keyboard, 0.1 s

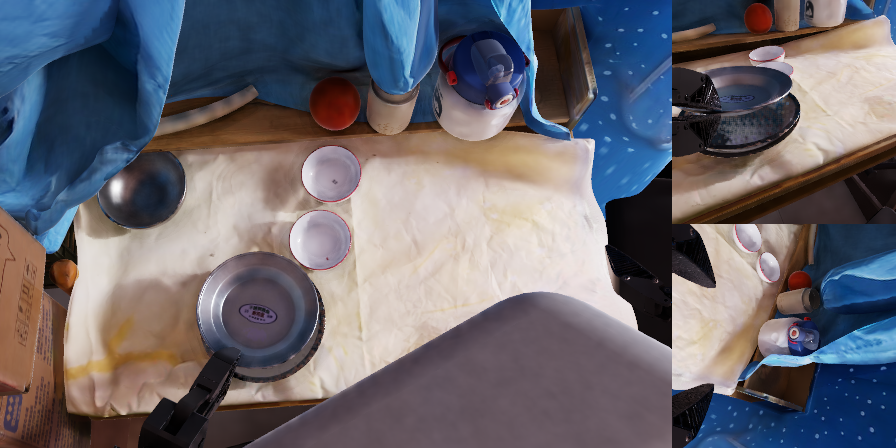R 318 647 209, -41 57 71, 87 1 50, 92. L -128 810 86, 33 62 71, -25 79 -56, 3. Camera 889, 0 95 30, 100 0 0

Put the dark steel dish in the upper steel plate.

L> d1 s3 x3
